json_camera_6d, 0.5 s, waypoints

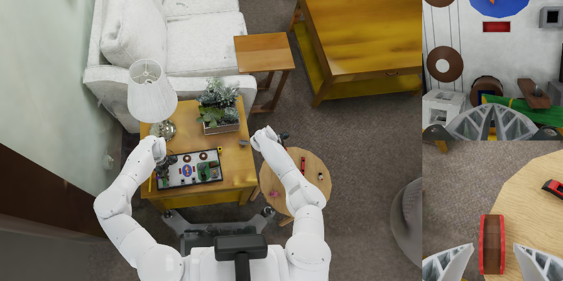R 349 36 1457, 45 14 88, 44 82 -35, 45. L -240 146 1424, 0 40 92, 15 91 -39, 0. Camera 1433, -1 -40 -92
{"right": {"position": [0.349, 0.036, 1.457], "rotation": [0.776, -0.550, -0.309, 0.442, 0.824, -0.355], "gripper": 0.045}, "left": {"position": [-0.240, 0.146, 1.424], "rotation": [0.988, -0.142, 0.057, 0.153, 0.907, -0.393], "gripper": 0.000}}

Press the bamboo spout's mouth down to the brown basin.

{"right": {"position": [0.349, 0.036, 1.457], "rotation": [0.777, -0.548, -0.309, 0.440, 0.824, -0.356], "gripper": 0.046}, "left": {"position": [-0.239, 0.149, 1.428], "rotation": [0.988, -0.141, 0.057, 0.152, 0.906, -0.396], "gripper": 0.000}}
